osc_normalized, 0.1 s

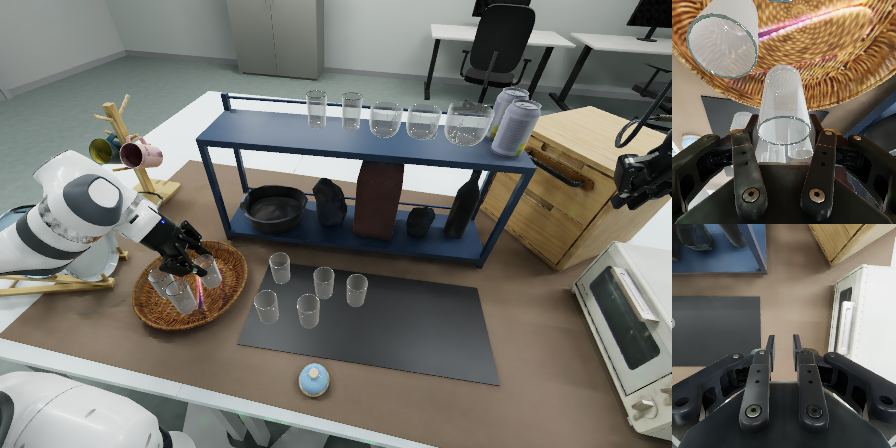R 438 -373 404, 26 2 -97, 5 -100 0, 22. L 371 424 120, 15 -50 -85, 96 27 2, 52. Camera -36 26 700, 72 13 -68, 19 -98 2

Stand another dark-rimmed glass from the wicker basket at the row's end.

[0.000, 0.000, 0.000, 0.000, 0.000, 0.000, 0.50, -0.002, 0.001, 0.000, 0.000, 0.000, 0.000, 0.74]
